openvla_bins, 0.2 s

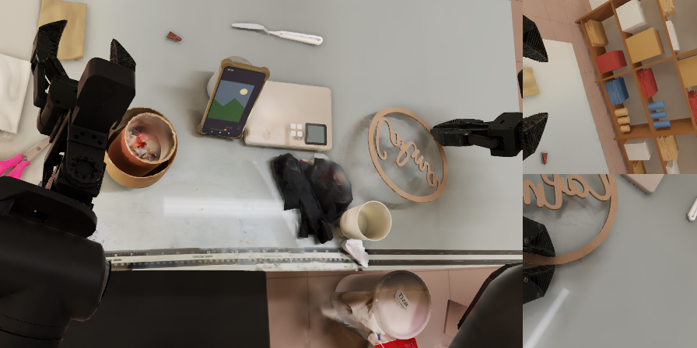R 358 -87 1035, -69 -10 72, 67 -47 58, 11. L -229 -187 674, -10 -82 56, 82 24 51, 61. Camera 866, 33 -16 -93

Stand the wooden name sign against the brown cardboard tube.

118 129 118 119 119 124 0 142 138 126 138 119 139 119
